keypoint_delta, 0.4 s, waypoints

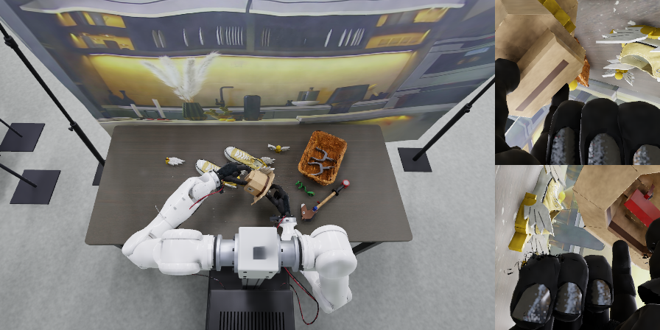R 119 1196 495, -78 -51 35, -32 -15 -93, 23, tips 4 -140 201, 6 -166 193, 2 -128 109, 15 -127 98, 24 -125 89. L 13 1150 535, 86 36 -35, 32 16 93, 41, tips -22 134 194, -13 180 191, -18 123 105, -6 123 92, 0 126 80. Camera 1347, 1 88 47, 100 -2 0

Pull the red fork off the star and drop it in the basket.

R467480514502500503499498495t500500500i500500500 L500500500487493461513506539t500500500i500500500
